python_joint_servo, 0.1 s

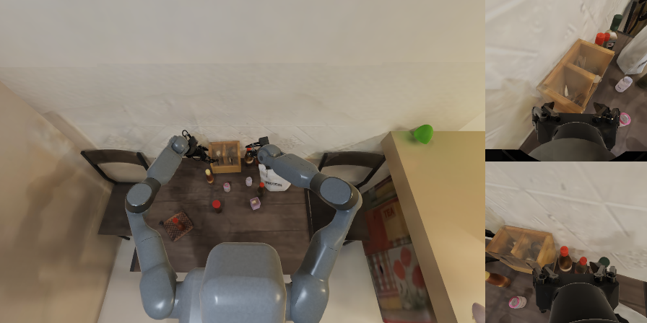R joints 52 64 -103 79 140 -24 24, 712 -85 282, 56 18 -81, 30 -95 0, 80. L joints -27 -62 80 -42 -62 25 46, 728 176 194, 32 -46 -83, -82 -57 0, 89. Camera 34 -47 1394, 48 3 -88, 2 -100 -2
right.servo_j([0.904, 1.125, -1.794, 1.385, 2.444, -0.419, 0.415])
right.gripper.move(0.080)
left.servo_j([-0.471, -1.083, 1.402, -0.735, -1.088, 0.440, 0.806])
left.gripper.move(0.089)

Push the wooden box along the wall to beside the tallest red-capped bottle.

left.servo_j([-0.474, -1.077, 1.400, -0.742, -1.090, 0.443, 0.807])
